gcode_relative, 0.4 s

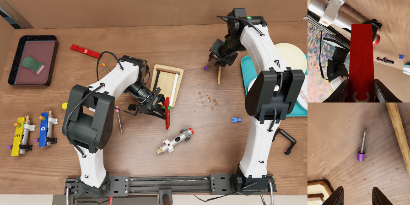R 488 -206 83, 8 25 -96, -57 -78 -25, 30. L 249 9 117, -52 -68 -52, 85 -40 -33, 26. Camera 63 38 795, 33 2 -95, -2 -100 -3

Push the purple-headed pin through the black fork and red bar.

T1 G91 G1 X1.0 Y1.4 Z-1.8 A0.0 B0.4 C7.7 S30.2
T2 G91 G1 X0.0 Y0.0 Z0.0 A0.0 B0.0 C0.0 S0.0
